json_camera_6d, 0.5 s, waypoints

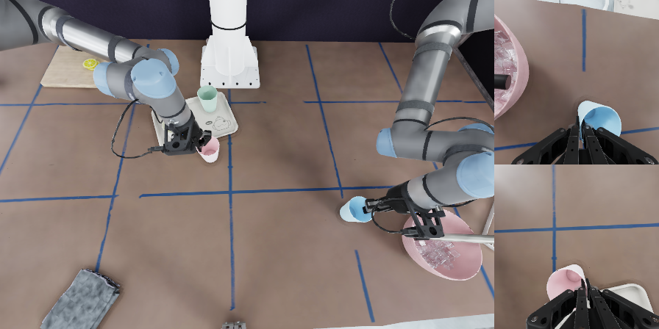R -166 -56 705, 9 40 91, -99 8 6, 6. L 378 142 645, -19 41 89, -98 -4 -19, 6. Camera 704, 5 -41 -91
{"right": {"position": [-0.166, -0.056, 0.705], "rotation": [0.047, 0.912, -0.408, -0.995, 0.080, 0.064], "gripper": 0.006}, "left": {"position": [0.378, 0.142, 0.645], "rotation": [0.043, 0.913, -0.406, -0.981, -0.038, -0.189], "gripper": 0.006}}

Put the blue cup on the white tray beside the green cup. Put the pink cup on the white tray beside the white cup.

{"right": {"position": [-0.194, -0.150, 0.585], "rotation": [0.047, 0.912, -0.408, -0.995, 0.080, 0.065], "gripper": 0.000}, "left": {"position": [0.285, 0.042, 0.600], "rotation": [-0.010, 0.913, -0.409, -0.982, -0.086, -0.169], "gripper": 0.000}}
